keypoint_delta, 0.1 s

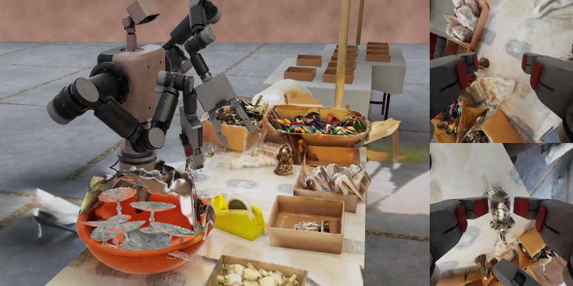R -91 770 1877, -1 89 45, -36 -42 83, 26. L 97 672 1912, 48 83 -27, -88 45 -17, 106. Camera 846, 0 34 94, 100 0 0

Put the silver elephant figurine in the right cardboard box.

R501485501491491520508511481 L500500500500500500500500500
